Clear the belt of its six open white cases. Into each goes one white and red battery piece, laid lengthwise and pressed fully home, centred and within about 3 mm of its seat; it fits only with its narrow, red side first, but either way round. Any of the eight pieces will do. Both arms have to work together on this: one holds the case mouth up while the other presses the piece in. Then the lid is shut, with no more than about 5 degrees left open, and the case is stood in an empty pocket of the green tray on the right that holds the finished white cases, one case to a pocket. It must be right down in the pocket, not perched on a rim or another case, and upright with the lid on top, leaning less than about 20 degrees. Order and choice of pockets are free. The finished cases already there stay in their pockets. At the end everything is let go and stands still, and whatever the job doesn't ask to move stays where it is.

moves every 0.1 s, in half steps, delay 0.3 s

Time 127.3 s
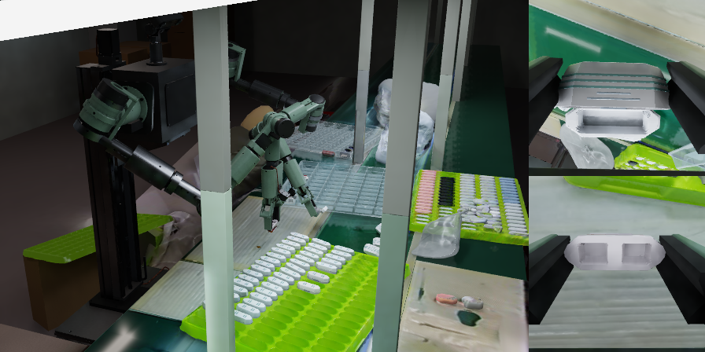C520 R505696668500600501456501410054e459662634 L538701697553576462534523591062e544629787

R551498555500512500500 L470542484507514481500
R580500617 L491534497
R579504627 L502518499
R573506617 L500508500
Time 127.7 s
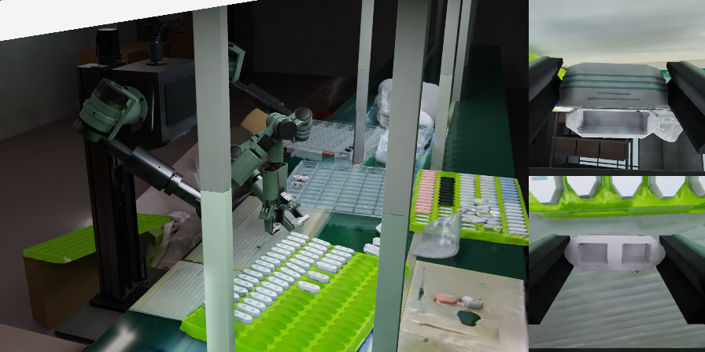C520 R508696665500600500444500417054e461660633 L527709690564561454558500581062e534635772

R543510572 L498504501
R517512529499500498500
R506510508
R502502503
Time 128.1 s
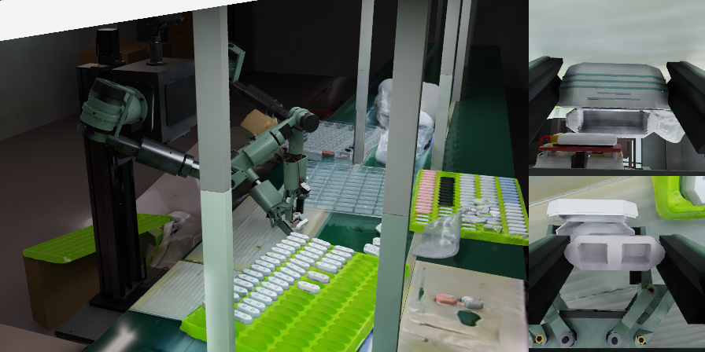C520 R525697691501600501444501417054e468648649 L527711690565560453559500581062e532637771

hold
hold
hold
hold
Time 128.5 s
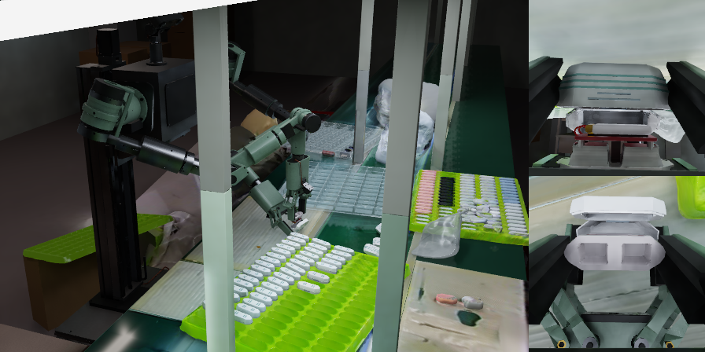C520 R525698691500600500443500418054e468646651 L527711690565560453559500581062e532637771

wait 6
R502506496505502504490
R503510493509504511490
R501514494507502507490
R502518499
R502520499
R500518500
R500508500500500500514
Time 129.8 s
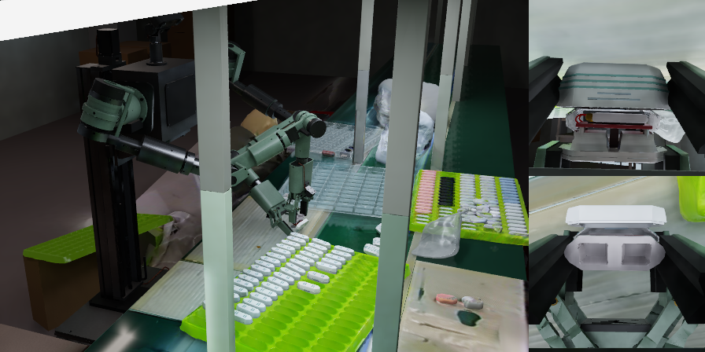C520 R526701691496600504442501419054e469646650 L527711690565560453559500581062e532637771

R499502498500500500514
R500500500500500500512
R498500501500500500505
hold
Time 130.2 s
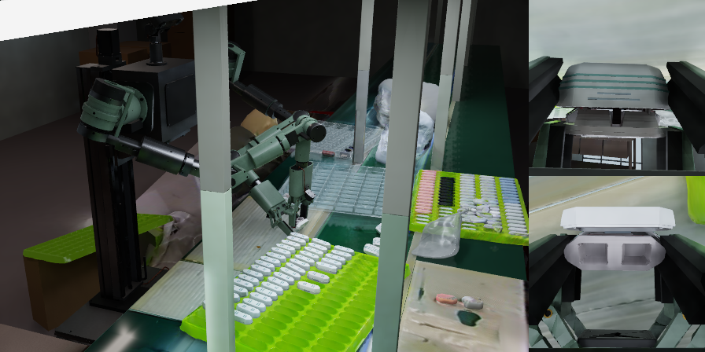C520 R526703691496600505442502419062e468647650 L527711690565560453559500581062e532637771

hold
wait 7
R499502498496500498460
R499506498492500496460
R497500499494500494467
